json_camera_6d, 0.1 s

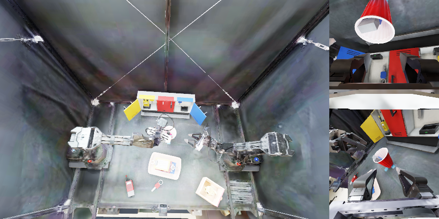R 158 190 1022, -85 -21 48, 52 -35 78, 62. L -4 139 980, 32 -17 93, -90 -36 25, 55. Camera 1139, 1 -44 -90
{"right": {"position": [0.158, 0.190, 1.022], "rotation": [-0.004, -0.913, -0.409, 0.521, -0.351, 0.778], "gripper": 0.062}, "left": {"position": [-0.004, 0.139, 0.980], "rotation": [-0.296, 0.916, 0.269, -0.898, -0.363, 0.248], "gripper": 0.055}}

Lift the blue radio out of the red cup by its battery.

{"right": {"position": [0.158, 0.190, 1.022], "rotation": [-0.004, -0.913, -0.409, 0.521, -0.351, 0.778], "gripper": 0.061}, "left": {"position": [0.017, 0.164, 0.972], "rotation": [-0.169, 0.889, 0.426, -0.969, -0.228, 0.092], "gripper": 0.056}}
